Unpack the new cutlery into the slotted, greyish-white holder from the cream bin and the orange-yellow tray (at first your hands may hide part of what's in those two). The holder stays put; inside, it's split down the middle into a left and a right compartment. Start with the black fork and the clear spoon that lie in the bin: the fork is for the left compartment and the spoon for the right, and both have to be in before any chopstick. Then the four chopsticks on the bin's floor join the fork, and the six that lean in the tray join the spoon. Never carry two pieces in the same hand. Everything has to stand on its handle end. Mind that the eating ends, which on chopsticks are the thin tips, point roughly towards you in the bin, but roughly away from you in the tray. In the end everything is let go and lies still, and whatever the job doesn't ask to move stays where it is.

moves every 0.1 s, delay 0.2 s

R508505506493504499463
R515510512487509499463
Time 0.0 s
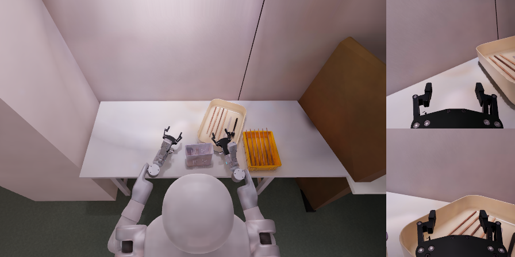C557 R540765413468483593595497532070e582782275 L477767419540492591589526464070e421779285

R518506514486510499476
R517506514485510499494
R518505515486510499500
R516505514486510500500
R516506514486510499500
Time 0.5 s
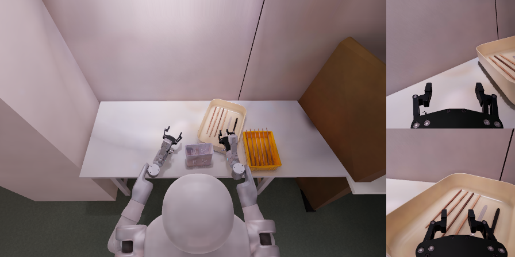C557 R548772419483509598599500517034e579782279 L477767419540492591589526464070e421779285

R514506514486510499500
R514508514486510499500
R513509513486510500500
R513510513486510500500
R511510512485510500500e484489532
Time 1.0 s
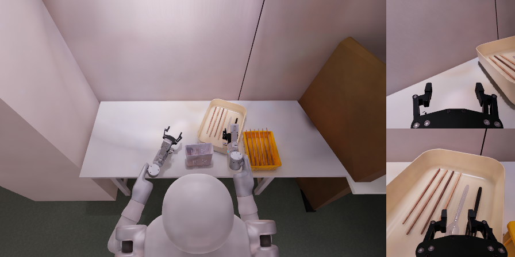C557 R557778425502537593600500497034e571781291 L477767419540492591589526464070e421779285

R509511510486509499500e486487531
R507509509489508498500
R503508506491506500500
R502506505492505500500
R503506504492505500500e497490517
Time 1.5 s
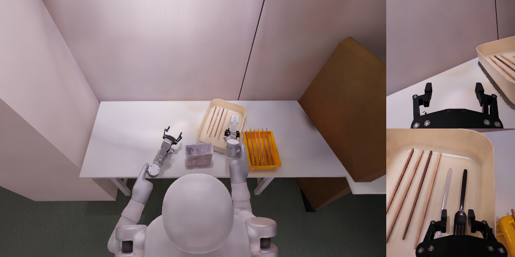C557 R563785429518559579598496481034e563776305 L477767419540492591589526464070e421779285

R501506503493504500500e501490515
R504504503494504498500
R502503502496503499500
R499504501493505500500
R501507500488508499500e485482521
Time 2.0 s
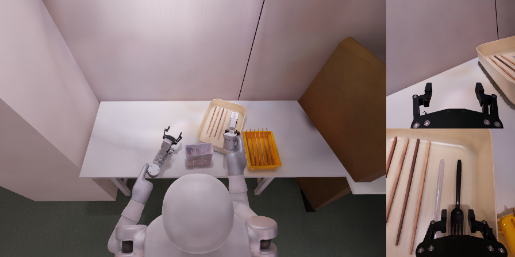C557 R565789430525568569596492474034e559771313 L477767419540492591589526464070e421779285

R496502502491505500500e492483519
R499497503497502500500
R498499501
hold
hold
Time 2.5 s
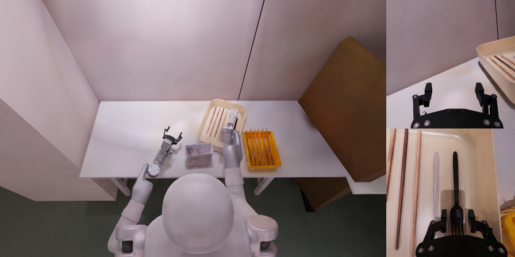C557 R565791430530576558594488467034e555766319 L477767419540492591589526464070e421779285

hold
R500503501
R501505502
R502507502500499500500
R503507502e518501501
R503507501e521501502
R507506501
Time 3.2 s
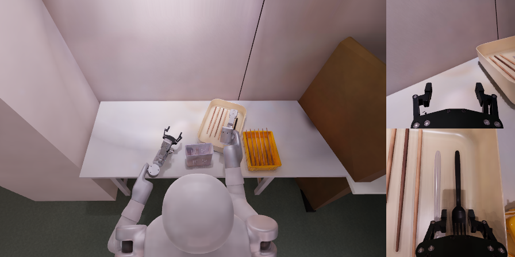C557 R564793431529576558594490467034e556766319 L477767419540492591589526464070e421779285

R504505501
R501506500
R501507500e515500500
R502507499e517500501
R507504499
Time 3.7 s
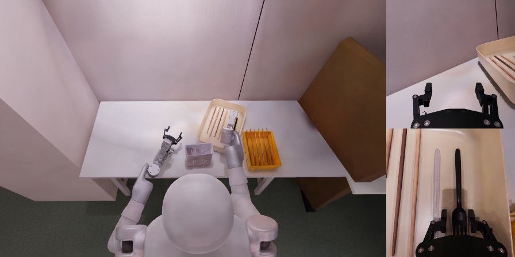C557 R565796431528576558594490468034e562766319 L477767419540492591589526464070e421779285

R503502500
R501503500
R501504500
R502505500e513498501
R502505499e515498501
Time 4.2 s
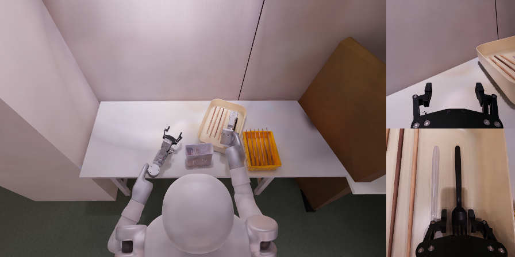C557 R566797431529576558594489467034e566766319 L477767419540492591589526464070e421779285

R500500500500500500500
R500500500
hold
hold
R499500487500499499500
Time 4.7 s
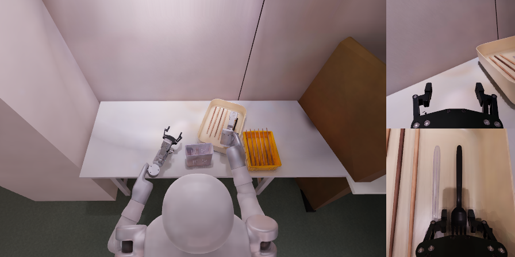C557 R565798431529576559594490467033e569766319 L477767419540492591589526464070e421779285

R496499475499499498500
R496503480
R497505491
R500504496500500500480e508501498
R500504498500500500480e509500499
R503502499500500498487
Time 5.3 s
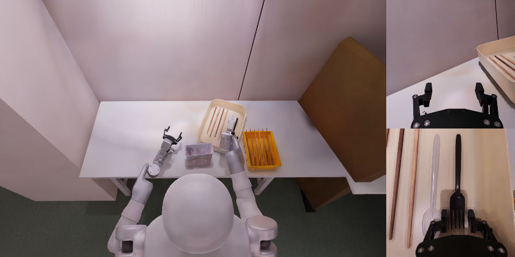C557 R564798425529576558594489468030e568769315 L477767419540492591589526464070e421779285

R502502499500500499492
R500494499500500499492
R499485499500500500492
R495466500504499499490
R493451501508499498490
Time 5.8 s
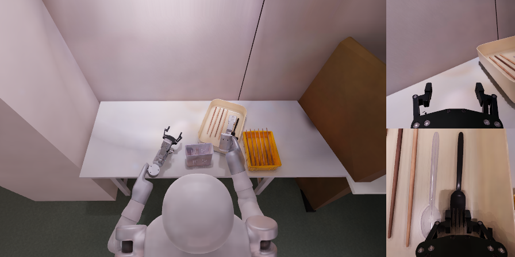C557 R564797424530576558594487468022e570769315 L477767419540492591589526464070e421779285

R491447501514498497490
R491448501517497496490e513502495
R496473499510498496490e512502496
R501493499503499498490
hold
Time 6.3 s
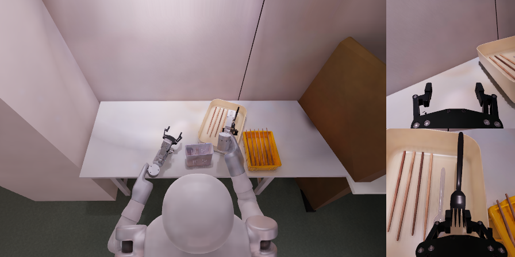C557 R561773425532561573594488468022e570769315 L477767419540492591589526464070e421779285

hold
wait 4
R498497503502495493490
R496495507503490487490
R497493509504488484490
R498489509504488484490
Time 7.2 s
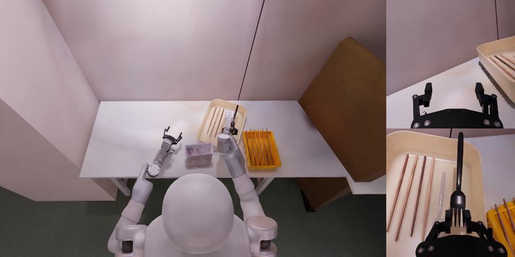C557 R560773425532558575595482473022e574769315 L477767419540492591589526464070e421779285

R498489508504489484490
R497488508505488484490
R496488507504488484490
R497487506504489484490
R495485505504488485490
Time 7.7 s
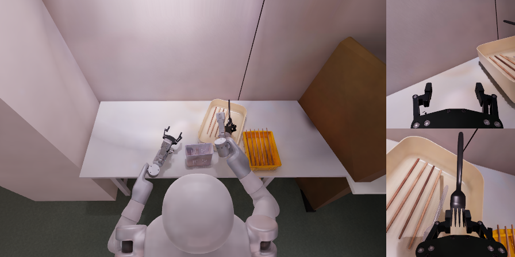C557 R558770429528544585590457493022e588762316 L477767419540492591589526464070e421779285

R495485505504488484490e528470509
R495483504505488484490e526468509
R494481503505488484490
R493481502504489484490
R492481501504488484490
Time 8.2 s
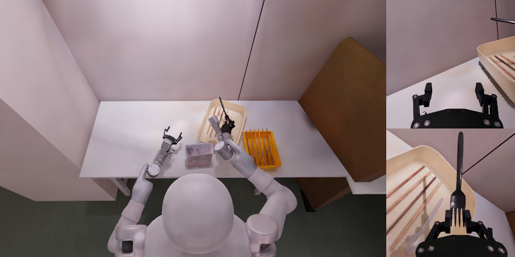C557 R554764431519533593574433509022e601750319 L477767419540492591589526464070e421779285

R491479500504488484490
R492479499504489484490
R490478497504488484490
R490478496504488484490e512464504
R489477496505489485490
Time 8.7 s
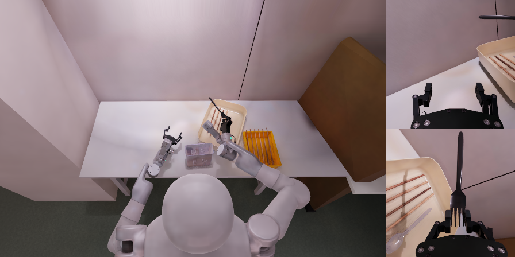C557 R549756431506525597548414519022e608736321 L477767419540492591589526464070e421779285

R488475495505489485490
R487477493504488484490
R487476493504488484490
R486476492504489485490
R485475490505488485490
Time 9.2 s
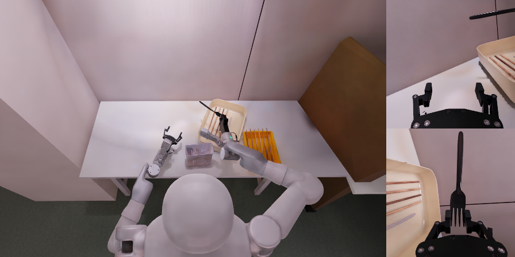C557 R542747427491521597516404522022e613720321 L477767419540492591589526464070e421779285

R485476489505488484490
R486476489504489484490
R484475488504489485490
R484475487505489485490
R484477485505488484490
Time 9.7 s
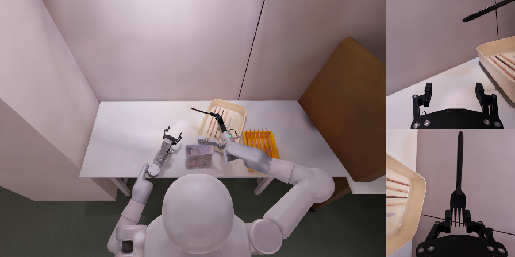C557 R533737421474521594480403516022e615704319 L477767419540492591589526464070e421779285

R484477485504488484490
R485477485504489484490
R484476484505489484490
R482478482505489484490
R482479481505489485490
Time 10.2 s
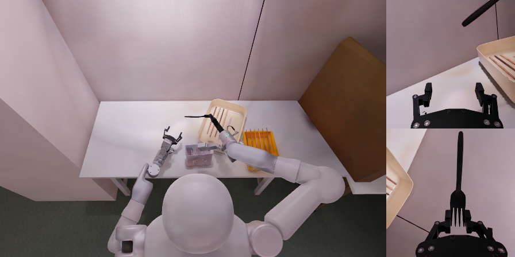C557 R525729414463526589453412506022e616693316 L477767419540492591589526464070e421779285

R482480480504488485490
R483481481504488484490
R484481481505489484490
R485483480505489484490
R485485479505488484490
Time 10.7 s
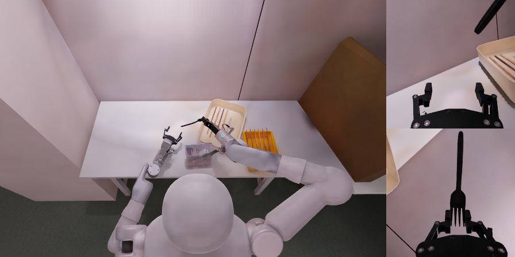C557 R516721404453534582430430489022e615683311 L477767419540492591589526464070e421779285

R486486480505489484490e497489494
R487488480504489484490e496489495
R486488479504488485490
R489488482505489484490
R491490484505489484490
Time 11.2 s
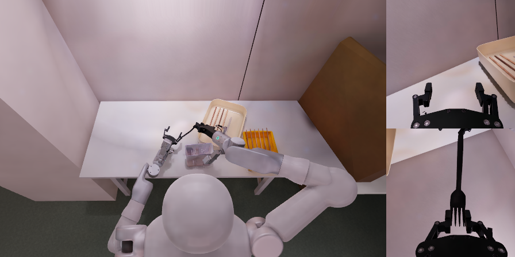C557 R509717393449545573417454469022e613676308 L477767419540492591589526464070e421779285

R494492491504493491490
R495493492503494492490
R494496489503492489490
R494494491504493491490
R495496493503494491490
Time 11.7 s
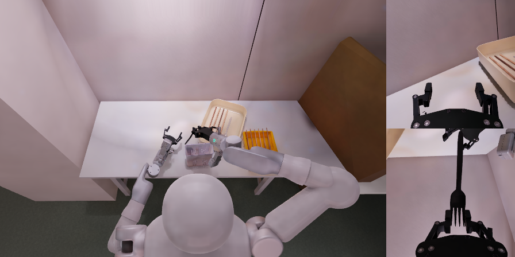C557 R506715386449554567415478453022e610670306 L477767419540492591589526464070e421779285

R496497493503493490490
R496496493503493491490e496497502
R497497496502496494490e498500503
R497500496502495492490
R497502494503492487490
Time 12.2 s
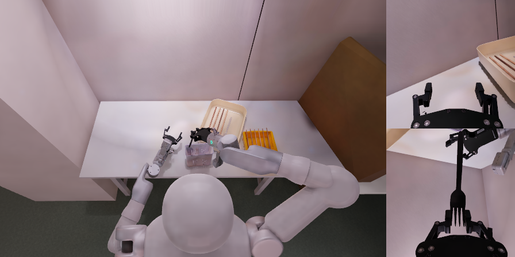C557 R504714383451560564417492444022e608667305 L477767419540492591589526464070e421779285

R496499495503493490490
R497496498502497497490
R498497500
R498497500
R499497500
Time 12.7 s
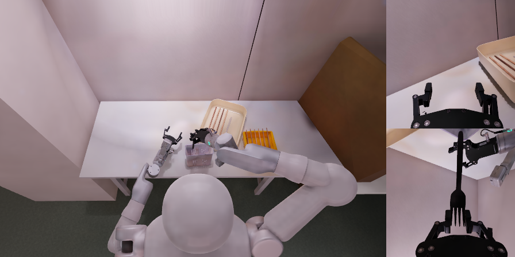C557 R504715381454565561422504437022e605666306 L477767419540492591589526464070e421779285

R499497500
R499498500
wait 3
R498515501499500498490
R497530502498500497490
R497537502496500496490
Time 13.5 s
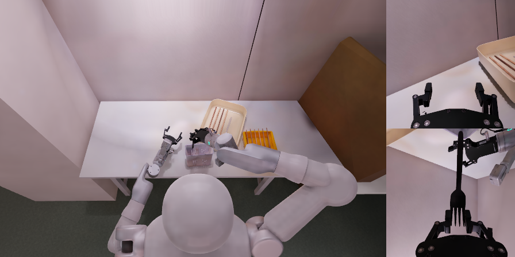C557 R503715381454564562422505437022e605666306 L477767419540492591589526464070e421779285

R498538501496500496490
R497539502497500496490
R497541502496500496490e492513520
R497541501496500496490e491514521
R496540501496500497490
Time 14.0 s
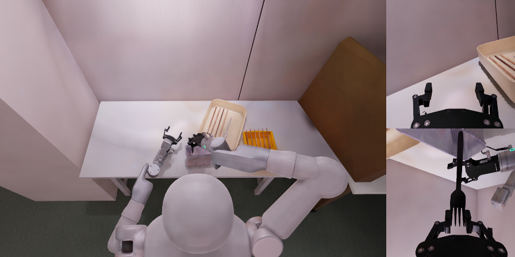C557 R501731383458569559423507437022e600667313 L477767419540492591589526464070e421779285

R497536501496500497490
R500527501497500497490
R500522501
R499520501498500498490
R500520499498500498490
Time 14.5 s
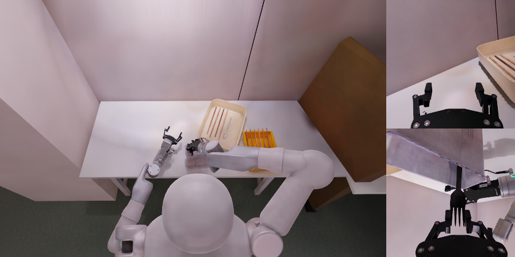C557 R499746384461573556423507436022e596672321 L477767419540492591589526464070e421779285

R500516500
R500514500498501499490
R500513499
R501511499498500499490
R501511500
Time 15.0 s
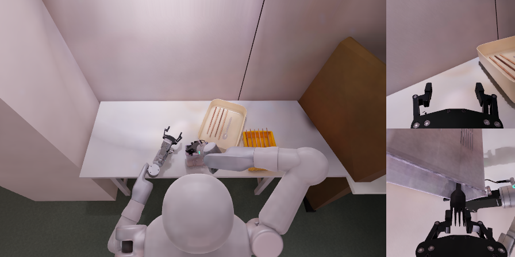C557 R499753385462575555423507436022e593674324 L477767419540492591589526464070e421779285

R500511500499500498490
R500510499
R501506499e501506504
R502504500e503506503
R501503500
